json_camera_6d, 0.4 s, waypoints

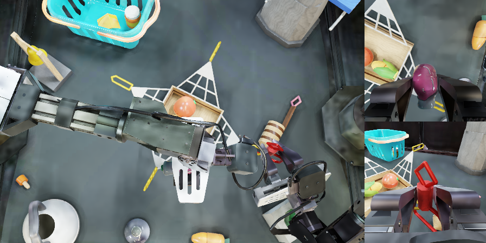R 185 60 725, -32 -81 49, 94 -31 11, 18. L 8 93 703, -1 29 96, -1 96 -29, 28. Camera 848, 0 -29 -96
{"right": {"position": [0.185, 0.060, 0.725], "rotation": [-0.066, -0.496, -0.866, 0.944, -0.312, 0.107], "gripper": 0.018}, "left": {"position": [0.008, 0.093, 0.703], "rotation": [1.000, 0.009, 0.008, -0.006, 0.956, -0.294], "gripper": 0.028}}

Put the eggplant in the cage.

{"right": {"position": [0.185, 0.060, 0.725], "rotation": [-0.067, -0.496, -0.866, 0.944, -0.312, 0.106], "gripper": 0.000}, "left": {"position": [0.023, 0.030, 0.726], "rotation": [0.864, -0.482, 0.148, 0.504, 0.826, -0.253], "gripper": 0.000}}
